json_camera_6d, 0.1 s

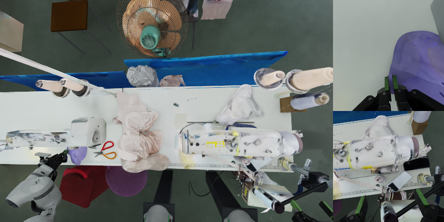R 472 307 456, 8 -43 90, 100 0 -9, 88. L -706 287 946, 8 -45 89, 100 -1 -10, 9. Camera 912, -9 -6 -99
{"right": {"position": [0.472, 0.307, 0.456], "rotation": [-0.037, -0.902, -0.431, 0.996, 0.003, -0.092], "gripper": 0.088}, "left": {"position": [-0.706, 0.287, 0.946], "rotation": [-0.048, -0.894, -0.445, 0.995, -0.006, -0.096], "gripper": 0.009}}

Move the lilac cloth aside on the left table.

{"right": {"position": [0.472, 0.307, 0.456], "rotation": [-0.037, -0.902, -0.431, 0.996, 0.003, -0.092], "gripper": 0.088}, "left": {"position": [-0.708, 0.286, 0.942], "rotation": [-0.048, -0.896, -0.441, 0.995, -0.007, -0.095], "gripper": 0.000}}
